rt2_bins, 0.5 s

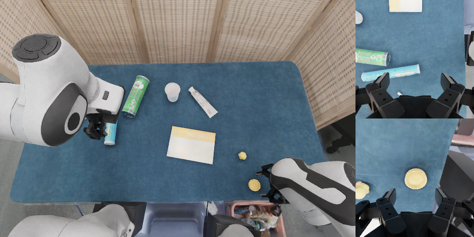R 233 -321 69, -8 32 -94, -97 -23 0, 66. L 331 249 320, 0 2 -100, -100 3 0, 85. Camera 158 1 878, 35 6 -93, 15 -99 -1

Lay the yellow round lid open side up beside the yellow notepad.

0 126 129 117 132 129 132 57 128 128 128 128 128 128 0
